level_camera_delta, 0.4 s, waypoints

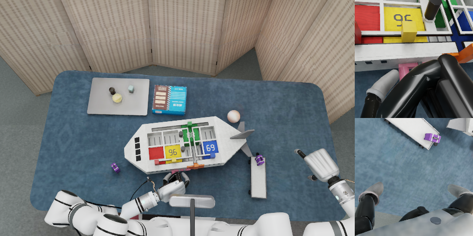R 500 1090 279, -13 97 23, -46 -26 85, 98, tips 2 71 144, -5 159 145, -14 80 85, -30 80 74, -46 82 67. L 8 1205 262, 14 70 70, 98 -18 -2, 43, tips 9 91 129, 27 128 146, 22 86 74, 40 82 70, 57 84 61. Camera 1337, 1 92 40, 100 -1 0

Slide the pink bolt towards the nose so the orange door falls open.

R500500500 L492510502500500500498
